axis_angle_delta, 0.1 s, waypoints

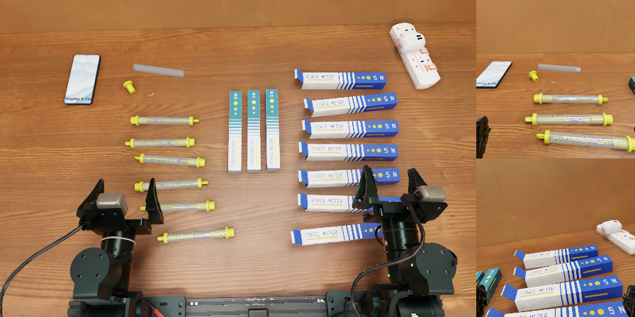R 245 -259 187, 100 -4 -4, -5 -99 -13, 92. L 242 247 168, 99 -1 -14, -1 -100 0, 97. Camera 68 26 801, 34 0 -94, -3 -100 -1

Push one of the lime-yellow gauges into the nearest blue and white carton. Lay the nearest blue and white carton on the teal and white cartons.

right gripper: 8.5
